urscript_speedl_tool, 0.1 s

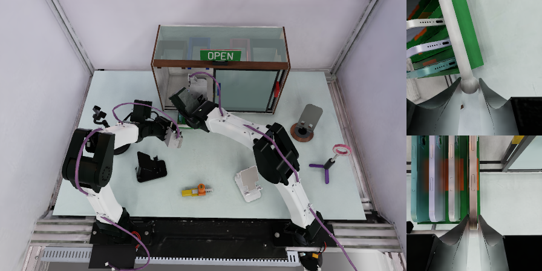R -35 836 598, 5 61 79, 100 -1 -6, 9. L -138 899 580, 69 62 37, -29 71 -64, 19. Camera 955, -2 86 51, 100 2 0

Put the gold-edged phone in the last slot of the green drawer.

speedl(in_tool([-0.018, -0.003, 0.016, 0.00, 0.00, 0.00]), a=5) # right
rq_move(255) # right
speedl(in_tool([0.005, 0.000, 0.003, 0.00, 0.00, 0.00]), a=5) # left
rq_move(255) # left
